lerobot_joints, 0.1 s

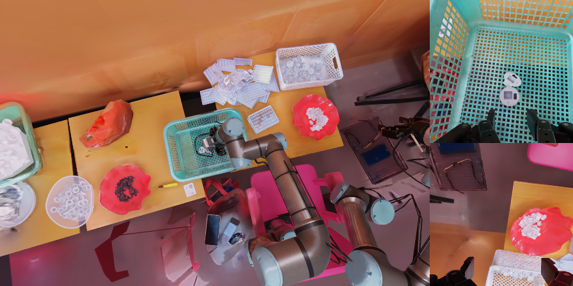R joints 45 -128 111 -94 -70 -42, 369 -267 311, 47 1 -88, -3 100 0, 87. L joints 89 -80 103 -112 -75 86, 536 411 73, -1 27 -96, 100 5 1, 46. Camera 369 457 1249, 15 -5 -99, -31 -95 0
{"right_j1.pos": 45.2, "right_j2.pos": -127.7, "right_j3.pos": 111.0, "right_j4.pos": -93.8, "right_j5.pos": -69.9, "right_j6.pos": -42.3, "right_grip.pos": 100, "left_j1.pos": 88.6, "left_j2.pos": -79.9, "left_j3.pos": 102.5, "left_j4.pos": -111.7, "left_j5.pos": -74.5, "left_j6.pos": 85.8, "left_grip.pos": 53}

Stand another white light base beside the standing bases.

{"right_j1.pos": 45.2, "right_j2.pos": -127.7, "right_j3.pos": 111.0, "right_j4.pos": -93.8, "right_j5.pos": -69.9, "right_j6.pos": -42.3, "right_grip.pos": 100, "left_j1.pos": 90.2, "left_j2.pos": -79.3, "left_j3.pos": 103.8, "left_j4.pos": -114.6, "left_j5.pos": -75.2, "left_j6.pos": 87.4, "left_grip.pos": 53}
